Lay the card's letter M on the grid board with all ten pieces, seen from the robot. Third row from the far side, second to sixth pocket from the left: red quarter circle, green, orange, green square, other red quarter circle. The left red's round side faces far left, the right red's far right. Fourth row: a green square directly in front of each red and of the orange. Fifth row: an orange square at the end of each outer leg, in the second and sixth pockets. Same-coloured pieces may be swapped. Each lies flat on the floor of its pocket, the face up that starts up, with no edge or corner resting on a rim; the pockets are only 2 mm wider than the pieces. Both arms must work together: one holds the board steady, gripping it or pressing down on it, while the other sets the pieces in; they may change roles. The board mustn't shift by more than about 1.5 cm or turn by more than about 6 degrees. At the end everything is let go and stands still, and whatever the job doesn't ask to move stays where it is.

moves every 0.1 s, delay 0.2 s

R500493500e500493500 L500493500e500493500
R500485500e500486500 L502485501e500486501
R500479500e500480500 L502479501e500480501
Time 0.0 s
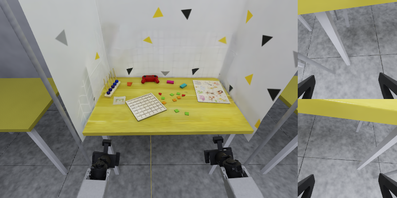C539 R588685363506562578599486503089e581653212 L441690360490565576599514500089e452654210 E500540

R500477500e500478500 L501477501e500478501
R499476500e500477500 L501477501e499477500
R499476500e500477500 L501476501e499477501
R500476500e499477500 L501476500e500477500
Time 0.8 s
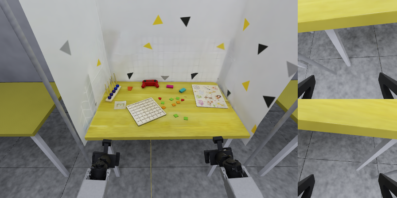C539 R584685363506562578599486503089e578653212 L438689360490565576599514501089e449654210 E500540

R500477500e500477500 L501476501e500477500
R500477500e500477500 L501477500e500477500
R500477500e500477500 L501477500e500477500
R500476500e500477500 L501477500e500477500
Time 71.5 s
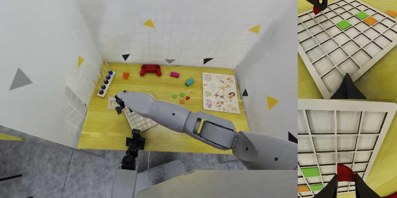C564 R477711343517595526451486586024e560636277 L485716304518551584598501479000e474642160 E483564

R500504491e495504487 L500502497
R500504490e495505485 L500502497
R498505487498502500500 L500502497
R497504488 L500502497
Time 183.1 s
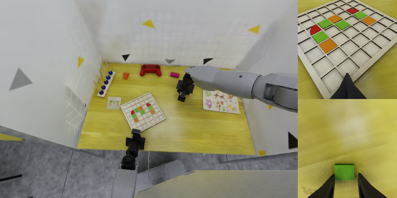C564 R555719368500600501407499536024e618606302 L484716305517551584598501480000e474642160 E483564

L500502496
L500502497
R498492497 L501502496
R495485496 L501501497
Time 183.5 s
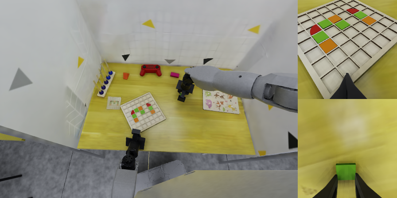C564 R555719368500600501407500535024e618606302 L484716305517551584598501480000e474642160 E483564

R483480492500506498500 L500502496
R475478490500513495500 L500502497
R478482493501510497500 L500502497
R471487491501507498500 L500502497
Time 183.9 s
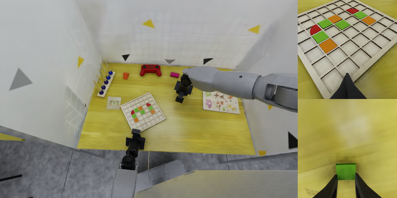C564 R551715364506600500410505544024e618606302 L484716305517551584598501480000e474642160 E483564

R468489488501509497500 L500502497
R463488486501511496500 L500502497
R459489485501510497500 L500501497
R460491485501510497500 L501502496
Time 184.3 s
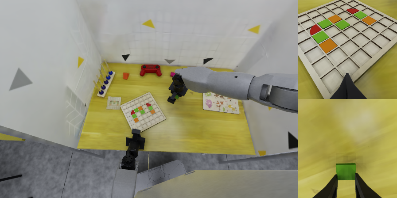C564 R541711360511599501417509555024e613608303 L484716305517551584598501480000e474642160 E483564

R462493486501510497500 L500502496
R462494486501510496500 L500501497
R461495486501510496500 L500502497
R462496487502510496500e469512498 L500502497
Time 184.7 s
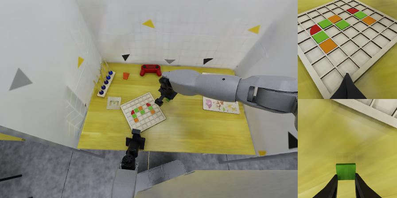C564 R527710354517598500427513567024e603612304 L484716305517551584598501480000e474642160 E483564

R462497487502510496500e467512497 L501502497
R462499485502511497500 L500502497
R463500484502510496500 L500502496
R476499490501505498500 L500501497
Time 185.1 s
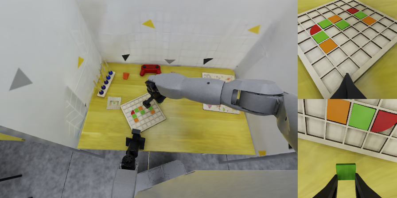C564 R513710349523597501439514578024e591616303 L484716305517551584598501480000e474642160 E483564

R479499494501505498500 L501502497
R483500497502508497500 L501502496
R483501498503508496500 L500501497
R481500496502506497500 L500502496
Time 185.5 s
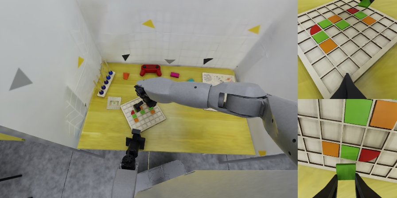C564 R506711345528596500448515584024e581619302 L484716305517551584598501480000e474642160 E483564

R484499495501504499500 L500502496
R488498500 L500502497
R492499503 L500502497
R496501506500502499500 L500502497
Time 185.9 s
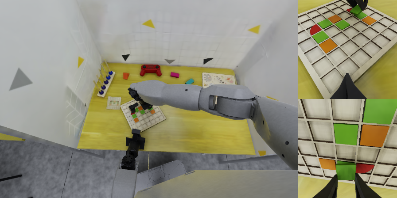C564 R499713341530595500452515587024e574620301 L484716305517551584598501480000e474642160 E483564

R494500504 L501502497
R491499504 L500502497
R489498503 L500502496
R491497503 L500501496
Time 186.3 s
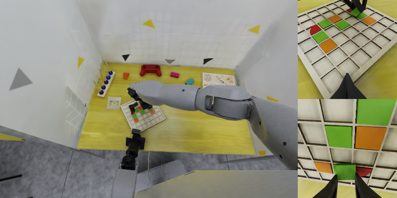C564 R499715343532595499455516588024e571621300 L484716305517551584598501480000e474642160 E483564

R496496503 L500502497
R499496504 L501502496
R500496504 L500502496
R499496504 L500501497
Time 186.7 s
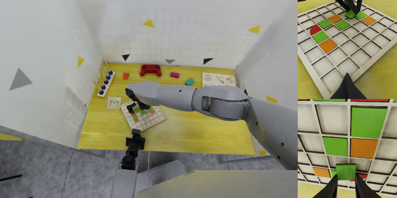C564 R497715343532595500454516588024e569621300 L484716305517551584598501480000e474642160 E483564

R500496503 L500502497
R500497501 L500502496
L500501497
L501501497
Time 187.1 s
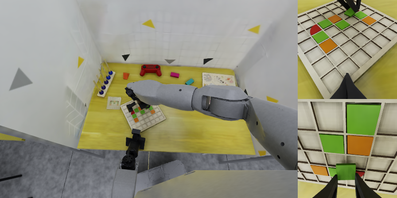C564 R497715344532595500455515588024e569621300 L484716305517551584598501480000e474642160 E483564

L500502496
L500502496
L501502497
L501502497
L500502496
L500502496
R497499502500502500500 L500501497
R494499503500504500500 L500502497
R495500502500503500500 L501502496
R493500501 L500502496
R494501503 L500502497
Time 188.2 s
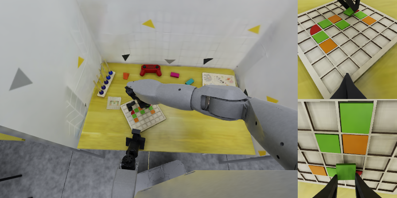C564 R496715345532595498458516589024e567621300 L484716305517551584598501480000e474642160 E483564

R494501504 L501501497
R496500503 L500502496
R498499501 L500502497
L500502496
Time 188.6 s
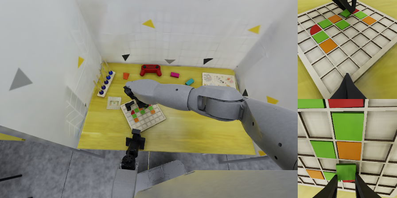C564 R494716345532595498458516589024e565621300 L484716305517551584598501480000e474642160 E483564

L501501497
L500501497
L500502497
L500502497
L500501497
L501502496
L500502496
L500501497
L501502497
L500502497
R497498501 L500502496
R494498502 L500501497
R494498501 L500502497
R495498499 L501502496
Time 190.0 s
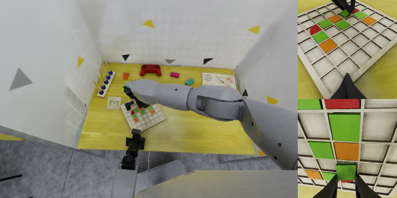C564 R494716346532595499458515589024e564621300 L484716305517551584598501480000e474642160 E483564

R497498500 L500502496
R498498501 L500502496
R499498500 L501501497
R499498501 L500501497
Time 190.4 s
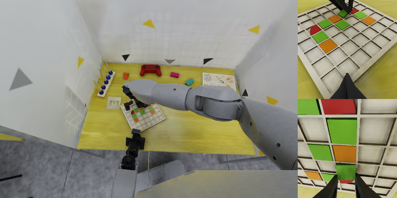C564 R493716345532595498458516589024e563620300 L484716305517551584598501480000e474642160 E483564

L500501497
L500501497
L500501497
L500502497
L500501497
L501501497
L500501497
L500502497
R500499500500500500507 L500501497
R500499500500500500507 L500501497
L500501497
R501499498 L500501497
R501500498 L500502497
R501500498 L500501497
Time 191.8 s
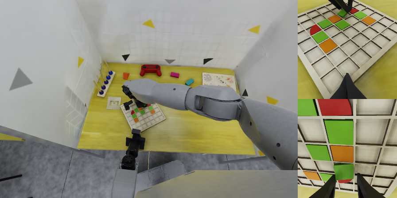C564 R492715346531595499458515589030e563620300 L484716305517551584598501480000e474642160 E483564

R501491497 L500501497
R501483496 L501501497
R500475494501500505540 L500501497
R503472495501499510540 L500501497
R508474490500499512540 L500502497
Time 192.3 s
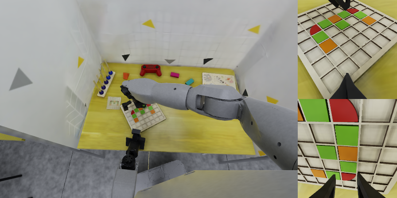C564 R489710343528596499456514589044e567620301 L484716305517551584598501480000e474642160 E483564

R510477488500500512526 L500501497
R510483482500500511514 L501501497
R507485479499499512500 L500501497
R506490485499499509500e527510483 L500501497
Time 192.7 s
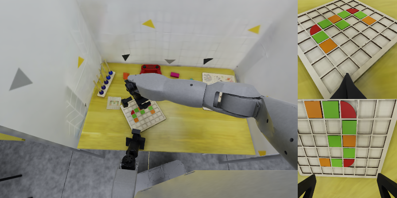C564 R490698341510599501453504588089e581620301 L484716305517551584598501480000e474642160 E483564

R505493490500499506500e517509484 L500501497
R506501494 L500502497
R504503493 L500501497
R503502498 L500501497
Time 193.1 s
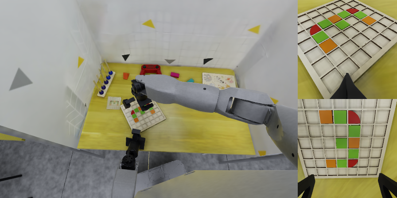C564 R490694337500600501452499588089e589622297 L484716305517551584598501480000e474642160 E483564

R502500499 L500501497
R502500499 L500502497
R503501499 L500502497
R503500499 L500501497
R502500500 L500501497
L500501497
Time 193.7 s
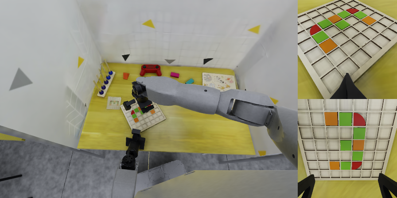C564 R491695336500600500452500588089e589623296 L484716305517551584598501480000e474642160 E483564

L501501497
L500501497
R499498499 L500502497
L500502497
L500501497
L500495497
L500488497
L500477495500500500530
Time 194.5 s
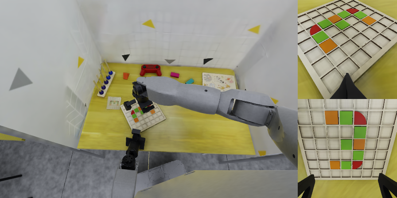C564 R491695336500600500452500588089e590623296 L484716304517552584598500480000e474642159 E483564

L499465496502500500530
L495455496504500500540
L492449496506500500534
L492455495505501499523
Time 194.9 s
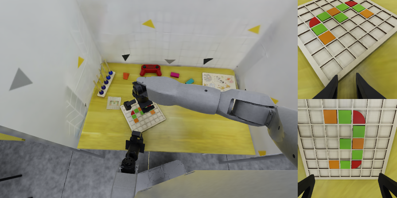C564 R491695336500600500452500588089e590623296 L484712298516557580598500480037e473640154 E483564

L494463495504501499508
L498473500505501500500
L500481505505500500500
L501484508505500499500
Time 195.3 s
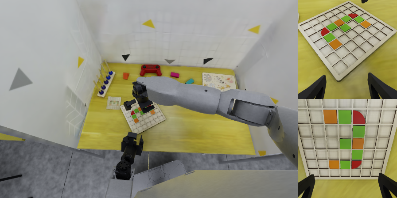C564 R491695336500600500452500588089e590623296 L481703294517557581598500480059e471637148 E483564

L501484509505500499500
L501483509505500499500
L501483510505500499500
L500487507503500500500
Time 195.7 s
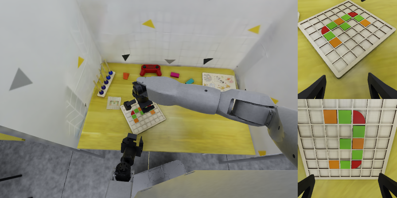C564 R491695336500600500452500588089e590623296 L481702294517556581598500480059e471637147 E483564

L500492504
L500495502
L500497501
L500498501
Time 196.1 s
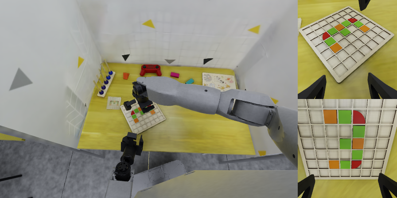C564 R491695336500600500452500588089e590623296 L481700295517554582598500480059e471637147 E483564

hold
hold
hold
hold
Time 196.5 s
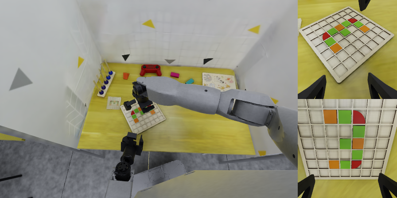C564 R491695336500600500452500588089e590623296 L481700295517554582598500480059e471637147 E483564

hold
hold
hold
hold
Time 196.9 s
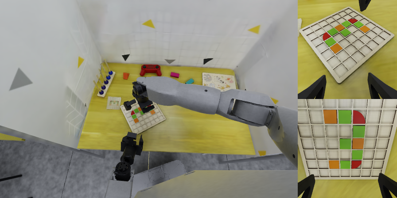C564 R491695336500600500452500588089e590623296 L481700295517554583598500480059e471637147 E483564

hold
hold
hold
hold
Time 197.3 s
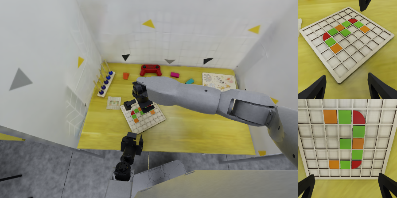C564 R491695336500600500452500588089e590623296 L481700295517554583598500480059e471637147 E483564

done
